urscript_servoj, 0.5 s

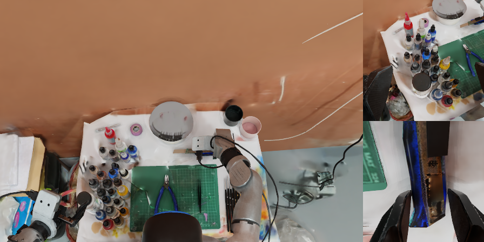R joints -83 -27 107 50 39 21 50, 361 -141 23, 9 0 -100, 99 -6 9, 35. L joints 48 64 104 -35 -70 76 -55, 160 276 278, 73 -34 -59, -40 -92 3, 82. Camera 14 -6 1121, 39 -1 -92, -2 -100 0
servoj([-1.4417, -0.4733, 1.8601, 0.8782, 0.6723, 0.3698, 0.8677]) # right
rq_move(147) # right
servoj([0.8451, 1.1135, 1.8111, -0.6125, -1.2272, 1.3285, -0.9632]) # left
rq_move(0) # left

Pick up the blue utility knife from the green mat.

servoj([-1.5071, -0.5843, 1.8506, 0.6432, 0.7019, 0.4859, 0.8187]) # right
rq_move(255) # right
